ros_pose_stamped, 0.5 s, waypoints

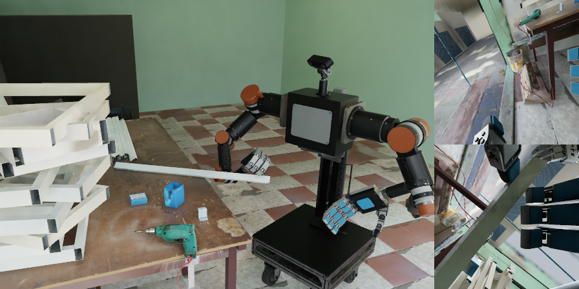R 402 -127 24, 84 43 -32, -23 -24 -94, 12, tips -99 -67 135, -92 -101 129, -58 -101 111, -32 -116 106. L 450 455 -2, 87 30 -39, 29 -95 -9, 145, tips -104 36 147, -157 205 127, -127 222 126, -95 235 127. Base. Head -22 36. Camera 1804 1012 856, -65 -67 -34, -72 70 0
right_pose: {position: {x: 0.4023, y: -0.1269, z: 0.0242}, orientation: {x: -0.715, y: 0.385, z: -0.330, w: 0.482}}
right_gripper: {position: 0.0115}
right_thumb: {thumb_x: -0.0995, thumb_y: -0.0667, thumb_z: 0.1353}
right_index: {index_x: -0.0924, index_y: -0.1011, index_z: 0.1294}
right_middle: {middle_x: -0.0576, middle_y: -0.1011, middle_z: 0.1109}
right_ring: {ring_x: -0.0322, ring_y: -0.1157, ring_z: 0.1060}
left_pose: {position: {x: 0.4498, y: 0.4552, z: -0.0020}, orientation: {x: -0.828, y: -0.099, z: -0.539, w: 0.120}}
left_gripper: {position: 0.1449}
left_thumb: {thumb_x: -0.1042, thumb_y: 0.0358, thumb_z: 0.1471}
left_index: {index_x: -0.1574, index_y: 0.2055, index_z: 0.1266}
left_middle: {middle_x: -0.1273, middle_y: 0.2223, middle_z: 0.1256}
left_ring: {ring_x: -0.0949, ring_y: 0.2351, ring_z: 0.1266}
base: {forward: 0.0000, left: 0.0000, turn_left: 0.000}
head: {pan: -0.384, tilt: 0.628}

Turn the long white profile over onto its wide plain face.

right_pose: {position: {x: 0.4066, y: -0.1267, z: 0.0420}, orientation: {x: -0.802, y: 0.416, z: -0.256, w: 0.343}}
right_gripper: {position: 0.0101}
right_thumb: {thumb_x: -0.0990, thumb_y: -0.0672, thumb_z: 0.1349}
right_index: {index_x: -0.0921, index_y: -0.1006, index_z: 0.1291}
right_middle: {middle_x: -0.0575, middle_y: -0.1010, middle_z: 0.1107}
right_ring: {ring_x: -0.0322, ring_y: -0.1157, ring_z: 0.1059}
left_pose: {position: {x: 0.4500, y: 0.4549, z: -0.0020}, orientation: {x: -0.828, y: -0.100, z: -0.539, w: 0.120}}
left_gripper: {position: 0.1445}
left_thumb: {thumb_x: -0.1045, thumb_y: 0.0355, thumb_z: 0.1472}
left_index: {index_x: -0.1571, index_y: 0.2049, index_z: 0.1270}
left_middle: {middle_x: -0.1274, middle_y: 0.2224, middle_z: 0.1255}
left_ring: {ring_x: -0.0947, ring_y: 0.2347, ring_z: 0.1268}
base: {forward: 0.0001, left: 0.0000, turn_left: 0.000}
head: {pan: -0.382, tilt: 0.627}
